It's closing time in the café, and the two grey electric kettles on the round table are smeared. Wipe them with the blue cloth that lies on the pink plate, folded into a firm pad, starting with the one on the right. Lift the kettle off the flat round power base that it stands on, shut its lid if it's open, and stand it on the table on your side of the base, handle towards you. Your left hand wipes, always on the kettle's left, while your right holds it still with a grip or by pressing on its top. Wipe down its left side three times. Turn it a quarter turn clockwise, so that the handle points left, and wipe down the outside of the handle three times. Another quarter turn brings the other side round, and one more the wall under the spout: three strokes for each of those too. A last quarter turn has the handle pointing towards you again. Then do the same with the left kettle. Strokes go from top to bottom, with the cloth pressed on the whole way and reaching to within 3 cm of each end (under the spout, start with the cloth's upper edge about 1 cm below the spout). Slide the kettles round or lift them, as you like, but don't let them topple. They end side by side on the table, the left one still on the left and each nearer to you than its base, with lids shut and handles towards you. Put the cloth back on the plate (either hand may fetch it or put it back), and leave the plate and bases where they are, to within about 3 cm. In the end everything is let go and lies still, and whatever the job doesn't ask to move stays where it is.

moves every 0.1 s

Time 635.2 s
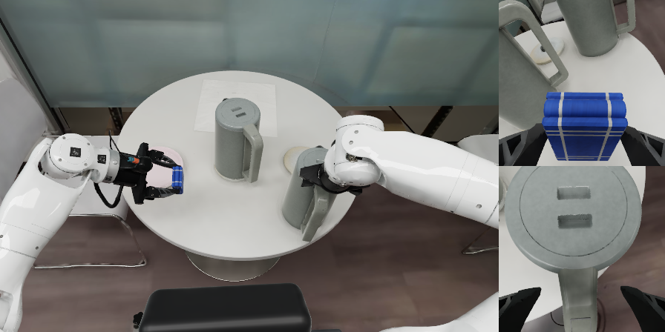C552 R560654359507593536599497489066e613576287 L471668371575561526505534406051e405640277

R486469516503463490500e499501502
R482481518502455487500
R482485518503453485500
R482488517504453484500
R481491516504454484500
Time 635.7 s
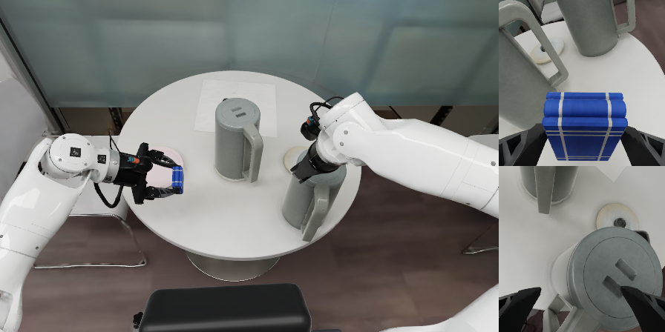C552 R550645368496590543577475558066e611574290 L471668371575561526505534406051e405640277

R484489518505448479500e476458502
R484489519507442475500e472457502
R484493519508436470500e469458503
R486496518510432465500e468461504
R488500517511431462500e469468505
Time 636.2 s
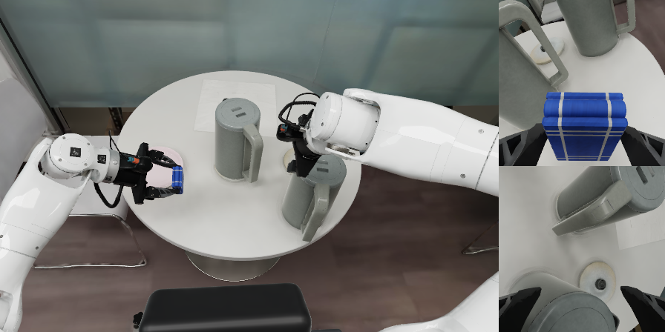C552 R540641377484585550508450586066e601560291 L471668371575561526505534406051e405640277

R490503516512434462500e472476507
R490506517513440466500e476484509
R488507517513450472500
R486509517513456477500
R485511517513457478500
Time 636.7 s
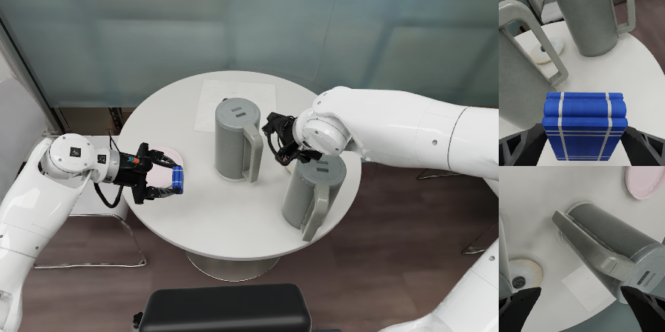C552 R531643386477582553415456530066e590554296 L471668371575561526505534406051e405640277

R486514517515459477500
R485515517516459477500e485506516
R485517514514461478500e487509516
R487516515514465480500
R491513510510476486500
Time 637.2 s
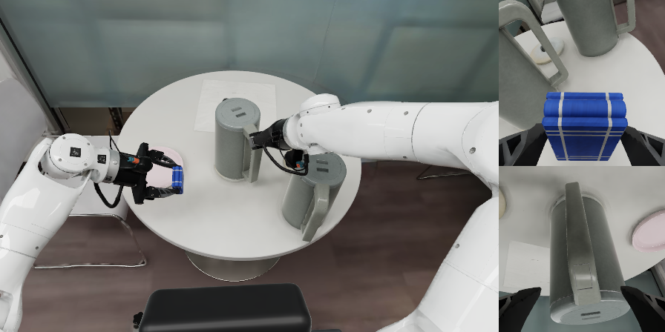C552 R523649394469577556409493459066e583556303 L471668371575561526505534406051e405640277

R495510505506486491500
R498504503503493495500
R500502501
hold
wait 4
R497510506502500502500
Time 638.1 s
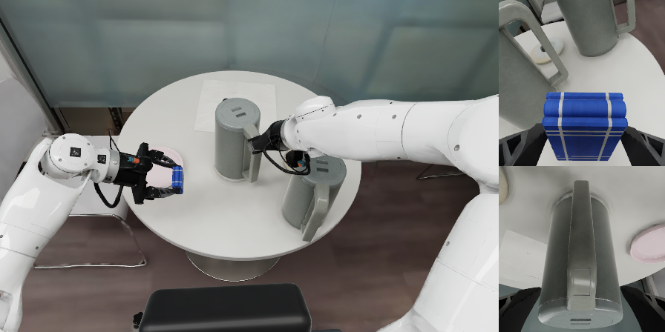C552 R522651396468576557413500450066e580557305 L471668371575561526505534406051e405640277

R493520512505500503500
R489531515505500503500
R487534518504500503500
R488533518503500503482
R488530517502500502482
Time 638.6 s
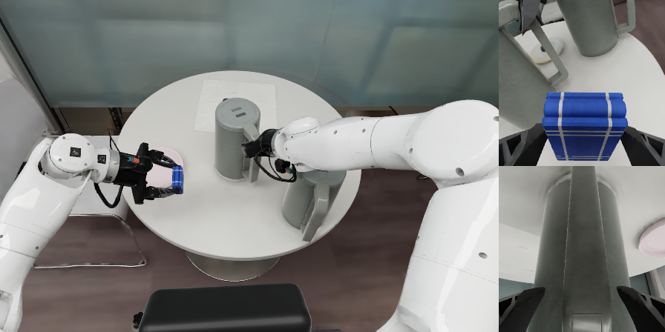C552 R517664405464569563413500450054e576568314 L471668371575561526505534406051e405640277

R489525515502500501489
R490521513
R493515509501500501500
R495509506
R497504502500500501460
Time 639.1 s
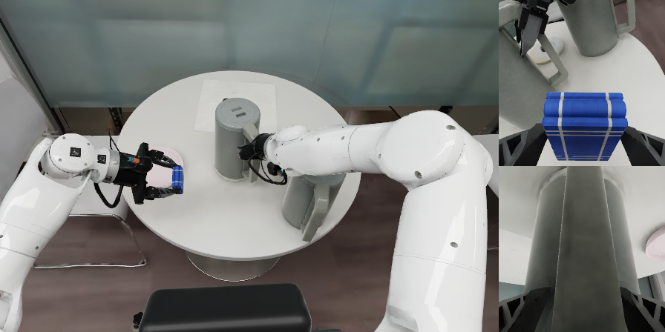C552 R514673409463568564413500450042e571576318 L471668371575561526505534406051e405640277

R498500501500500500460
R499497502501500500466
R499497502501500500471
R500497502501500500471
R500497502501500501471
R500498502
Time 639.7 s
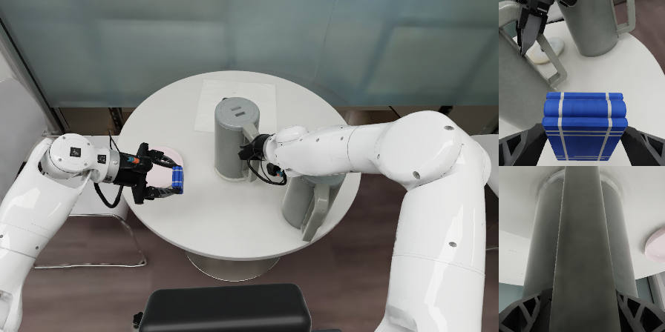C552 R514673409463567564413500450030e571576318 L471668371575561526505534406051e405640277

R500498502
R500498501
R500498501
R500498501
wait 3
R499494501
R499489501
R499478501
R498469501502500501490
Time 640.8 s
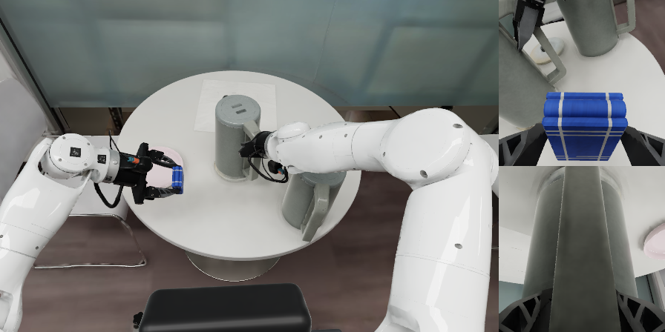C552 R514669409463568564413500450030e572574317 L471668371575561526505534406051e404640277

R496470488502504501490 Le495493501
R494475473502508501490 Le494492501
R490487456500510501490
R487494448500511500490
R487500444500512500490
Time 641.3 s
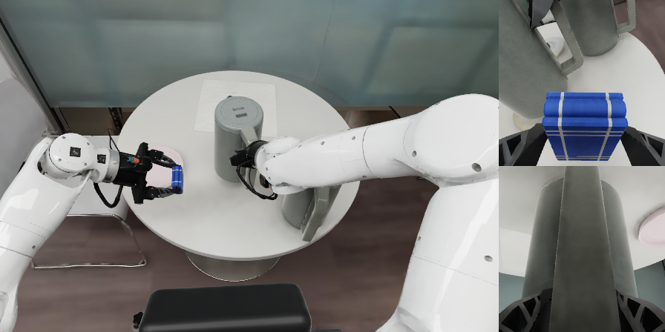C552 R512661392475566571406500467030e573564312 L470668371575561526505534406051e403638277

R486503443500512500490
R485507444499511500490e486500504
R485510444499511499490e480505508
R485515445499511500490 Le496494501
R486519446499510500490 Le495493501
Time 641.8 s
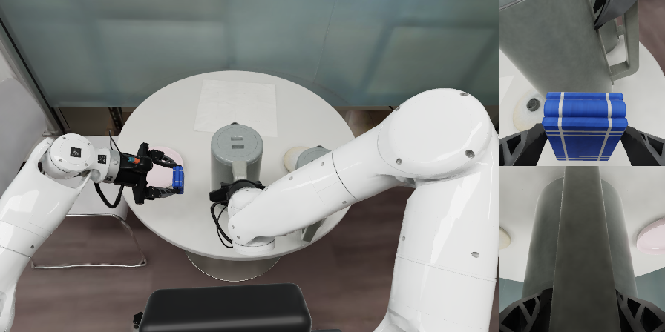C552 R507665366493565576400499492030e565565315 L471668371575560526505534406051e403637277

R489523462498506499490 L504501501
R492526477497502499490 L511500502
R497522491 L520500504
R500519497 L527499505
R501513500 L523499504
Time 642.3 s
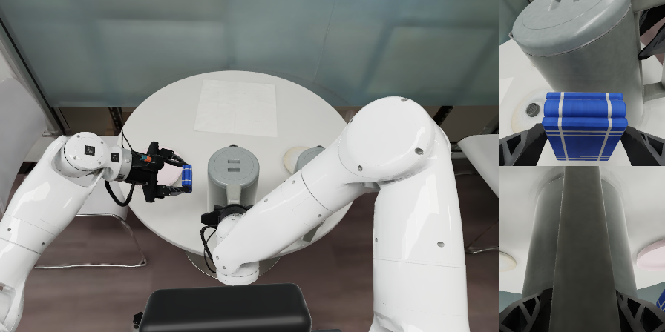C552 R505675358497567574400499496030e556571318 L477669373575561526505534406051e405638280

R499509500 L516499502
R499504500 L507499501
Re503504502 L504499500
Re504504501 L502500500
L502500500
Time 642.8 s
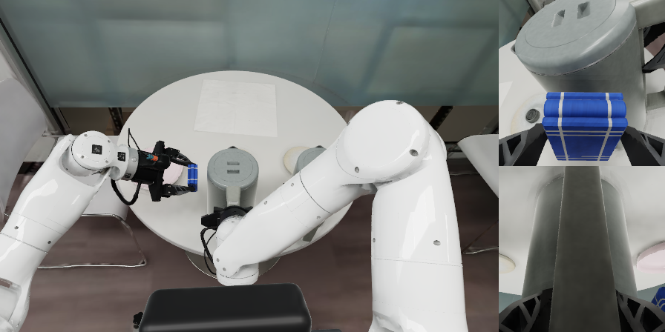C552 R504676358496567574400499496030e556573319 L480668373575561526505534406051e406638281

hold
hold
hold
hold
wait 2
R500502500
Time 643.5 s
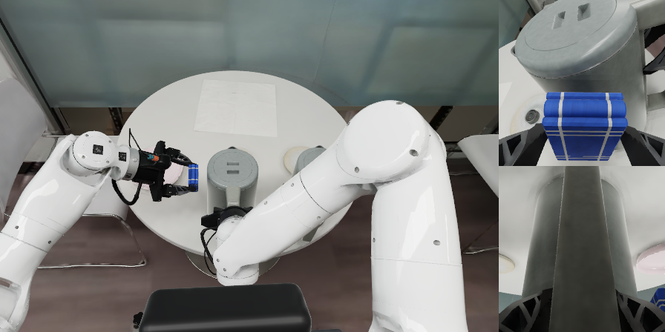C552 R504676358496567574400499495030e556573319 L480669373575561526505534406051e406638281

R500503500
R500502500
R501502499
R501502499
R501502499
R501502499
R501502499
R501502499
hold
L506500500
L514500501
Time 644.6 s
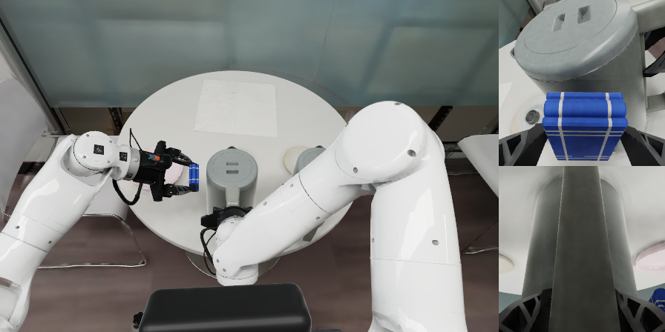C552 R504676358496566575400499495030e556574319 L482668373575561526505534406051e406638281

L516500501
L512500501
L507504501
L505508500
L503520500
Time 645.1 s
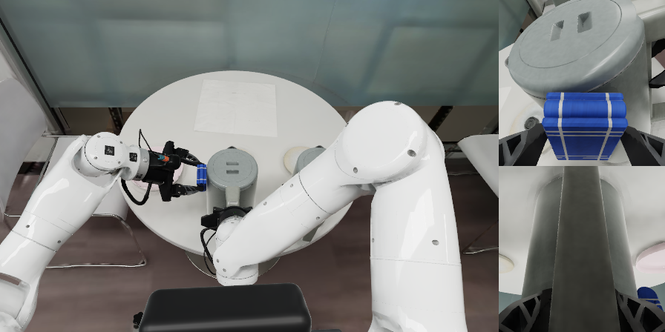C552 R504676358496566575400499495030e556574319 L486670374575560527505535406051e408640282

L503530499499501499490
L503538497
L504539497499500498490
L504526497
L503527496
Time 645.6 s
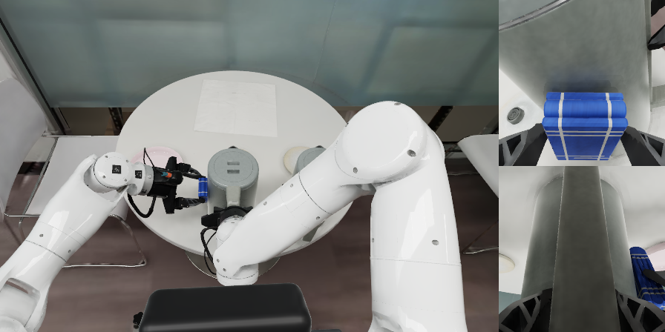C552 R504676358496566575400499496030e556574320 L486684374576559527505535407051e411644281

L503532498499500498490
L503527496
L502525496
L501527499500501499490e513511499
L502529497e513511499
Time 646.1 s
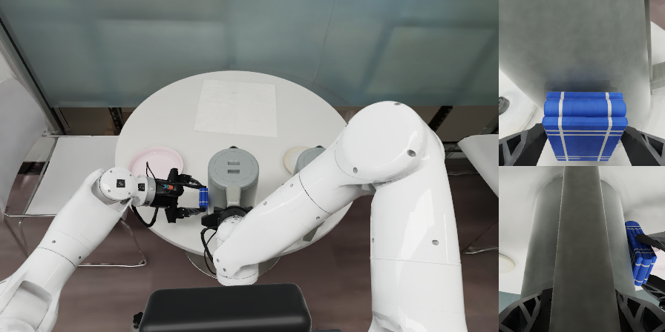C552 R504676358496566575400499496030e556574320 L486697374577558526505535406051e414647280

L504521498
L495501499
L487486497
L488463499500500501490
L494449501500499503490
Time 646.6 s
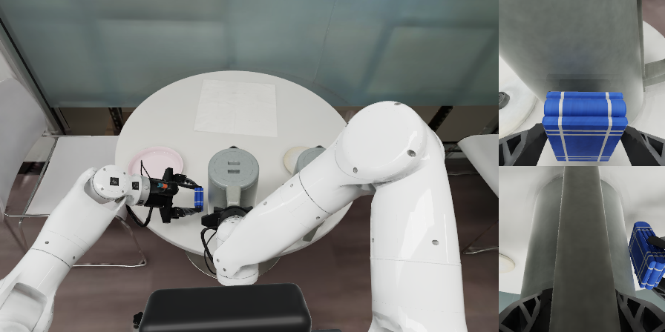C552 R504676358496566575400499496030e556574320 L483691373577559525506533406051e413646280

L504439502
L506439502501501502490
L508454501
L509466503502500502490e503497508
L507490501e505502503
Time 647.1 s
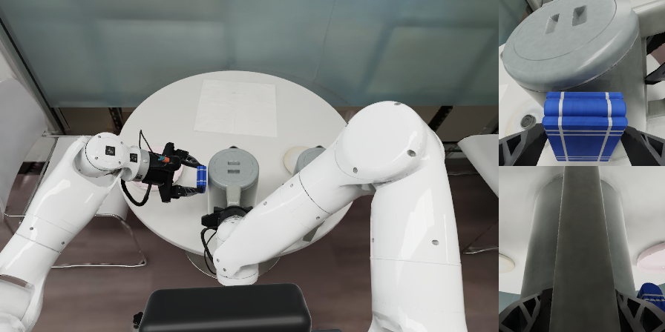C552 R504676358496566575400499496030e556574320 L486669373575561526505534406051e410641282

L507501501
L503519500500500499490
L503530498499501498490
L502539496
L502540497498500498490
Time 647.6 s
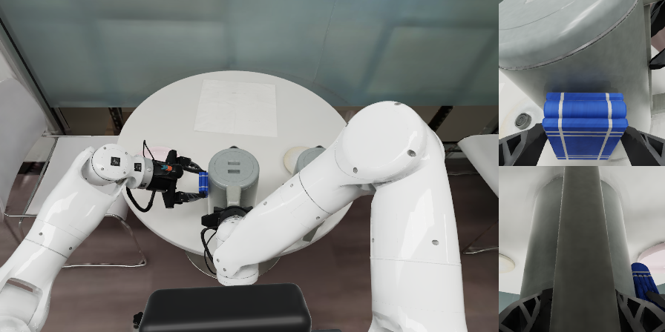C552 R504676358496566575400499496030e556574320 L486679374576559526505535407051e412644281

L502526497
L503526497
L504531499500500498490
L505526497
L503526496
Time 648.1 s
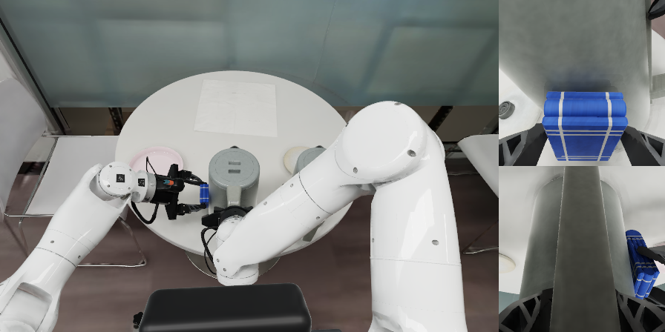C552 R505676358497566575400499496030e556574320 L486692374577558527506535406051e415648280

L503528498
L503529497499500499490
L505522497
L497502497
L491487496e496500496
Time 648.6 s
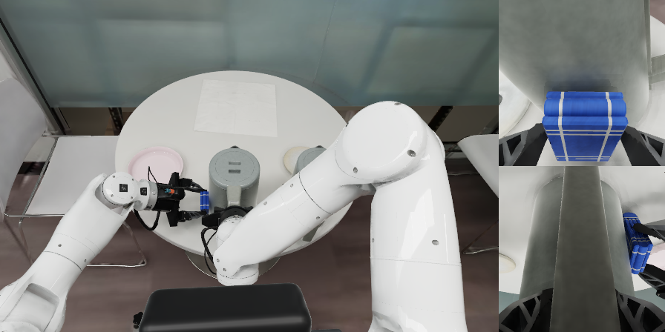C552 R505677358497566575400499496030e556574320 L486699373578557526506534406051e417649280

L492463498500501501490e492496497
L496448501500500502490
L504439502501500502490
L505439502501500503490
L508454501
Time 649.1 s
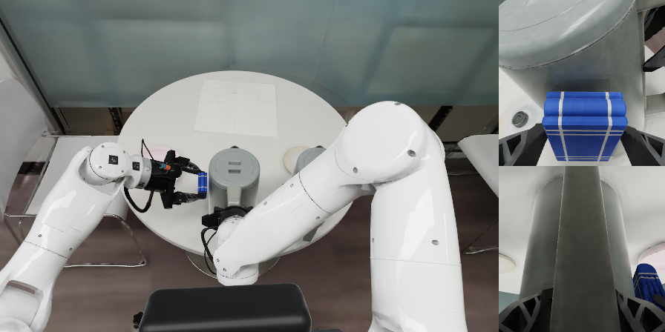C552 R505677358497566575400499496030e556574320 L486674373575560525505533406051e413645281

L508467503
L506490501
L506502500
L505518499
L504529498
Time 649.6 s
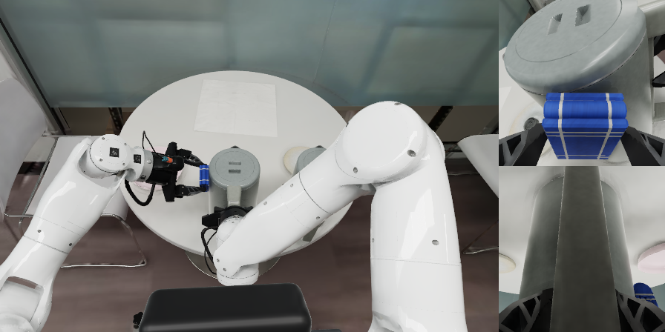C552 R505677358497566575400499496030e556574320 L487672375575560527505535407051e413644282

L503538496498501498490
L503540496499501497490
L504527496
L506527496
L505532498499500499490
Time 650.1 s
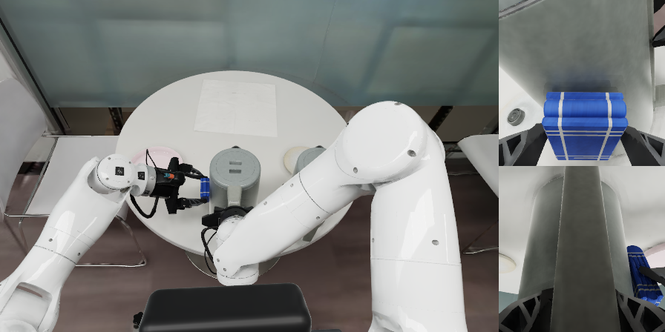C552 R505677358497566575400499496030e556574320 L487687375576558527506536407051e415648280

L505526496
R498500499 L506525495498501498490
R498500499 L505528497
R498500499 L505529496
R498500499 L504524495e511508499
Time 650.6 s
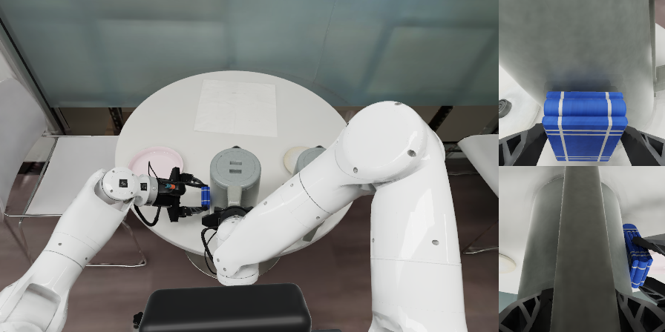C552 R505677358497567575400500496030e556574320 L487698375577557527506535407051e417649280

L490506494
R498500499 L475475496
R498500499 L477477501
R498500499 L490493501
R498500499 L503501499
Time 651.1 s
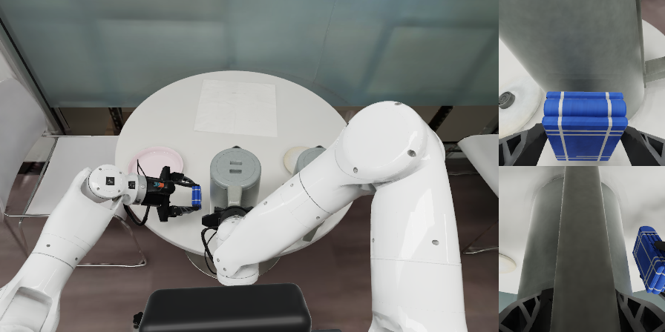C552 R505677358497567575400500496030e556574320 L481693373578557526506534406051e415649278

R498500499 L503501499
R498500499 L500500500
R498500499 L500500500
R498500499
R498500499
R498500499
R498500499
R498500499
R498500499
R498500499
R498500499
R498500499
R498500499
R498500499499499500529 L496495500
R498500499499499500529 L492489499
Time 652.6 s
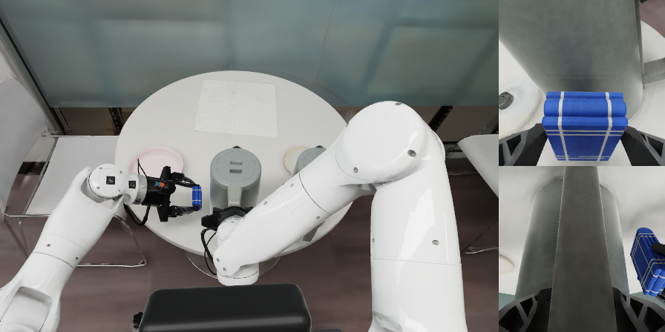C552 R504677358496567574400500495043e557573319 L481693373578558525506533406051e415648278

R500491497496501500524 L484477499501500502490
R502483496493501499506 L478469499
R501465494487501500500 L474464500501500502490
R501453490481501500500 L474464500501499503490
R499444493480499500500 L476465500501499503490
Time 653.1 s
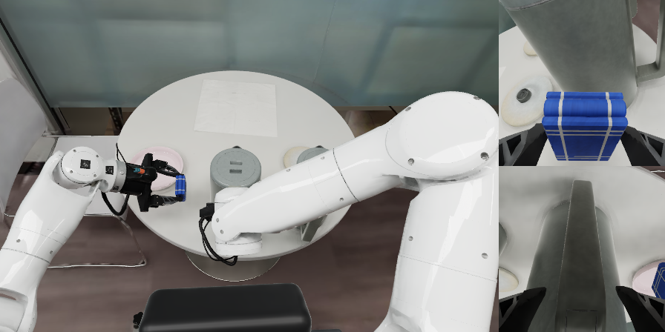C552 R505665351498584554400502493057e569565314 L470678372575561525505533406051e408643277

R500445495481496498500 L478467500
R500463502486478492500 L484477500501500502490
R500481507490461487500 L489484501
R504493507491455483500e509507501 L496492500e490488500
R504493508491455483500e505514507 L498496500e491489500
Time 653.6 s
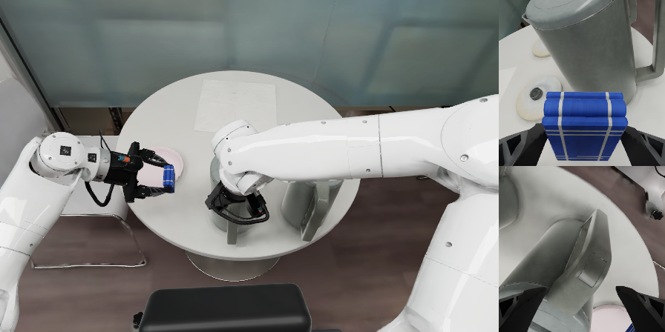C552 R505654350497596529424517437057e577560309 L464670372574562526505534406051e404639277

R501495505490454486500
R500496505491454489500
R505497503492449489500
R510496503490438487500e469471488 L501498501
R515498500488428485500e464474490 Le495493501
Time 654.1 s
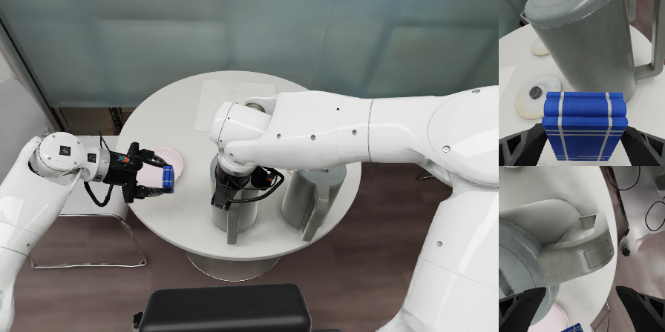C552 R498653353487598518473514405057e573558309 L464669372574562526505534406051e402637277

R523499497487418481500e458479494 Le494492500
R534501495488410478500e462487498 L498501499
R544503494491406476500e468497504
R548505498494409479500e478507509
R541506503496418485500e486515513
